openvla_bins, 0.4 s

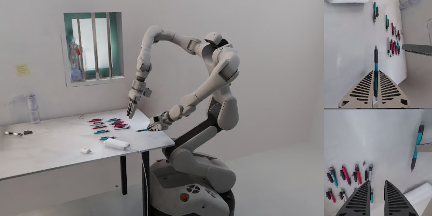R -211 48 1927, -31 93 20, 41 32 -85, 38. L -79 132 1870, -55 35 76, -22 -94 27, 8. Camera 810, 0 -94 -34

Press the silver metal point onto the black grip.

112 112 156 128 128 128 84 122 130 126 104 132 117 0
